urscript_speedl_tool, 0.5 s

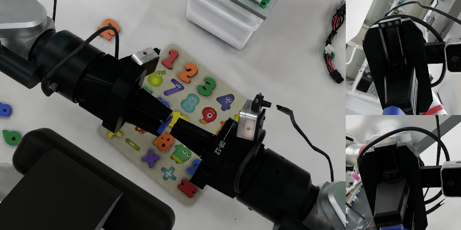R 12 638 92, -85 1 53, 41 64 65, 0. L -23 630 106, 85 0 -53, 26 -87 42, 26. Camera 826, 0 98 18, 100 0 0

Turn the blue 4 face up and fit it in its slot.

speedl(in_tool([-0.001, 0.001, -0.006, 0.01, 0.00, 0.00]), a=5) # right
rq_move(255) # right
speedl(in_tool([0.000, -0.001, -0.006, 0.00, 0.00, 0.00]), a=5) # left
rq_move(210) # left
